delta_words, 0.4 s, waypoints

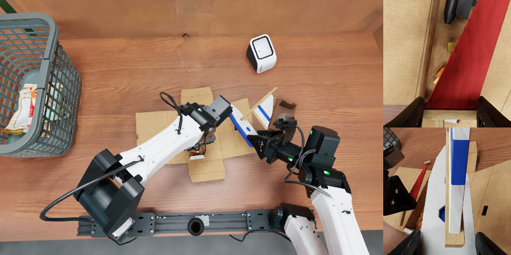R 195 648 194, -68 46 57, 72 52 45, 44. L 15 711 201, -4 99 11, 94 0 34, 41. Camera 793, 0 95 33, 100 0 0

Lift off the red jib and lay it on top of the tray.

R right 0 close 44 L left 3 down 12 away 5 tipnear 1 ccw 2 close 4
